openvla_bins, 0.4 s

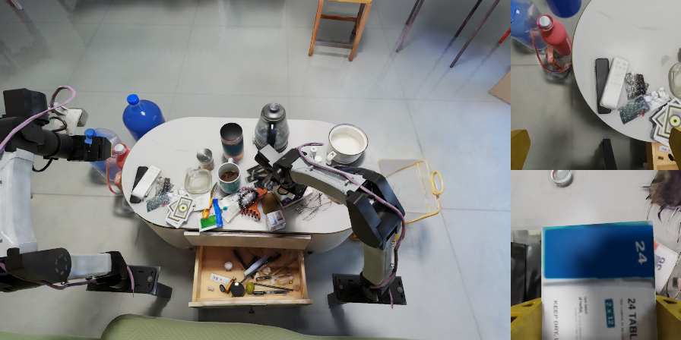R 124 42 931, 24 15 96, 85 45 -28, 65. L -450 -53 723, 3 3 100, 100 2 -3, 94. Camera 901, -1 -50 -87

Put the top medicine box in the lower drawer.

128 124 115 129 127 126 164 128 128 128 128 128 128 255
